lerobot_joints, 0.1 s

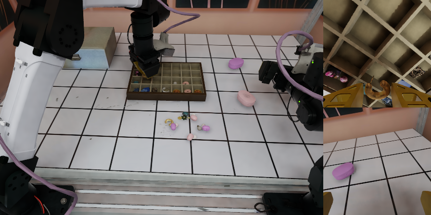R joints -5 90 12 65 2 7, 362 -337 101, 97 -11 -23, -13 -98 -11, 93. L joints -31 134 118 -73 0 21, 397 76 55, 1 0 -100, -78 -63 -1, 24. Camera -151 4 468, 69 3 -72, 3 -100 -1
{"right_j1.pos": -4.7, "right_j2.pos": 89.5, "right_j3.pos": 11.9, "right_j4.pos": 65.0, "right_j5.pos": 2.1, "right_j6.pos": 7.3, "right_grip.pos": 100, "left_j1.pos": -30.8, "left_j2.pos": 134.0, "left_j3.pos": 117.6, "left_j4.pos": -72.7, "left_j5.pos": -0.1, "left_j6.pos": 20.9, "left_grip.pos": 26}

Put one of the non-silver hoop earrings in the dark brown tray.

{"right_j1.pos": -4.7, "right_j2.pos": 89.5, "right_j3.pos": 11.9, "right_j4.pos": 65.0, "right_j5.pos": 2.1, "right_j6.pos": 7.3, "right_grip.pos": 100, "left_j1.pos": -31.1, "left_j2.pos": 133.4, "left_j3.pos": 114.6, "left_j4.pos": -70.6, "left_j5.pos": 0.2, "left_j6.pos": 20.6, "left_grip.pos": 24}
